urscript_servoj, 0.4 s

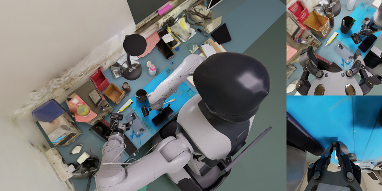R joints -5 -100 -32 -77 1 19 69, 257 56 17, -5 -16 -99, 96 -29 0, 9. L joints 103 34 -52 -123 16 -8 33, 317 320 207, 55 -56 -62, -71 -70 0, 120. Camera 113 308 1296, 21 -16 -96, -62 -78 -1
servoj([-0.0916, -1.7472, -0.5500, -1.3434, 0.0244, 0.3317, 1.2113]) # right
rq_move(235) # right
servoj([1.7904, 0.5978, -0.9039, -2.1444, 0.2826, -0.1445, 0.5714]) # left
rq_move(1) # left

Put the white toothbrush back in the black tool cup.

servoj([-0.0309, -1.6957, -0.5009, -1.4404, 0.0377, 0.3675, 1.2130]) # right
rq_move(255) # right
rq_move(0) # left
